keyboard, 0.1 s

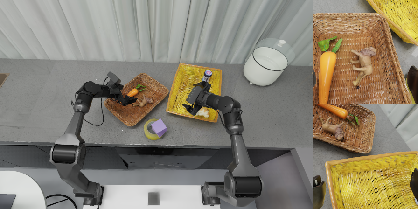R 164 644 456, -51 58 64, 50 -40 77, 96. L -141 702 511, 65 62 44, 61 -9 -79, 111. Camera 874, 1 84 53, 100 -1 0

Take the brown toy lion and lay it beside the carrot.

-
